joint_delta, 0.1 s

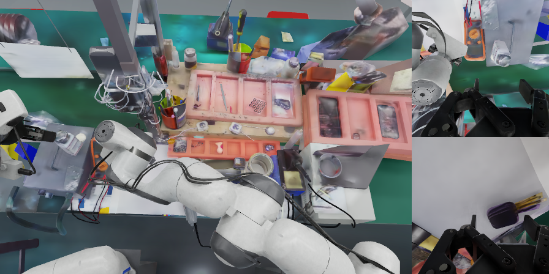R joints 63 64 -8 -58 -6 118 104, 444 279 23, 17 -15 -97, 68 74 1, 76. L joints 21 -45 4 -149 -9 119 37, 355 487 384, 31 -5 -95, 16 99 1, 67. Camera 74 35 1075, 39 0 -92, 4 -100 2

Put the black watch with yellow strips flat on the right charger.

R505507493509499500512499 L500500500500500500500501
